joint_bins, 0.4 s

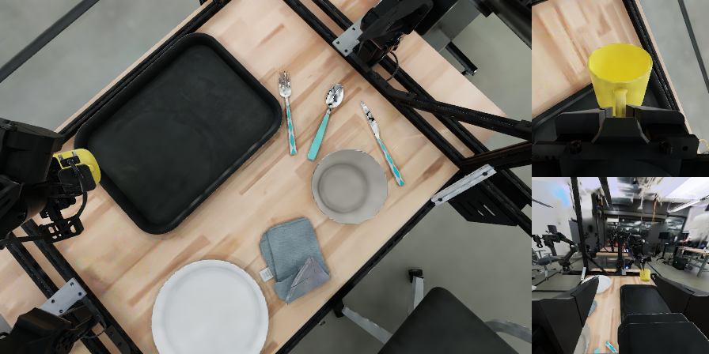R joints 0 22 44 -25 0 -3, 2 -241 379, 0 100 -4, 100 0 5, 80. L joints 25 86 72 -66 -23 54, 187 223 189, 42 0 -91, 81 -45 38, 12. Camera -116 -11 701, 10 -7 -99, -68 -73 -1

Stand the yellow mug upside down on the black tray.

128 128 128 128 128 128 255 155 113 118 161 169 131 0
